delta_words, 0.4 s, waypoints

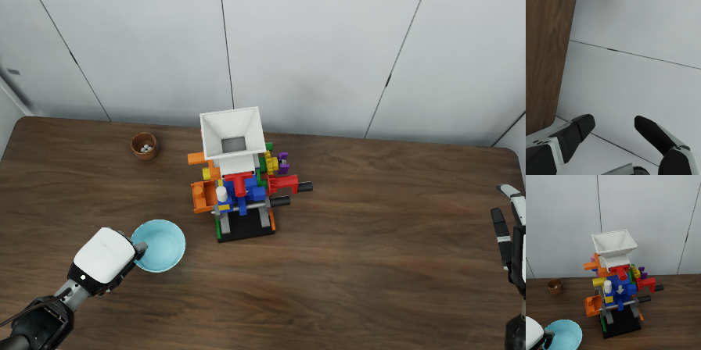R 375 630 260, -4 43 90, -21 -89 41, 38, tips -6 127 182, -7 183 178, -16 123 108, -30 128 112, -51 130 118. L -272 894 238, 11 98 16, 75 -18 63, 4, tips 42 149 164, 41 170 160, 39 129 100, 54 131 101, 76 130 103. Camera 1005, 0 90 44, 100 0 0

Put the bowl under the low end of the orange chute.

R right 0 open 6t500501500i500499500m500500500 L left 45 down 30 away 34 tipaway 1 ccw 15 tipright 1 close 4t500500500i500500500
